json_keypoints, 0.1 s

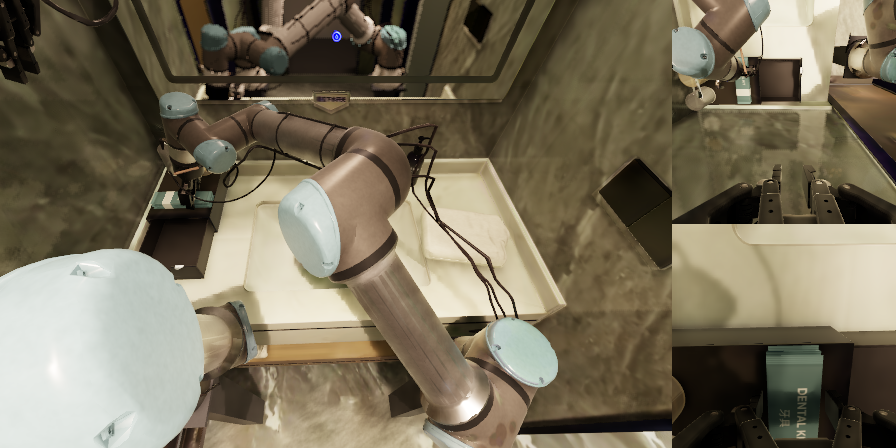R 482 388 98, -1 25 -97, -100 0 1, 64. L 319 418 551, 0 37 -93, -100 0 0, 24. Camera -113 4 751, 60 -5 -80, -5 -100 2
{"right": {"points": [482.9, 357.4, 213.7, 524.0, 387.7, 97.3, 440.1, 387.8, 97.9]}, "left": {"points": [319.5, 373.2, 662.2, 297.3, 417.8, 550.8, 341.5, 417.8, 550.8]}}

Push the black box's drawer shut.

{"right": {"points": [476.0, 347.4, 268.7, 506.8, 378.4, 152.8, 445.1, 378.5, 152.8]}, "left": {"points": [319.5, 373.3, 662.1, 297.3, 417.9, 550.7, 341.5, 417.9, 550.7]}}
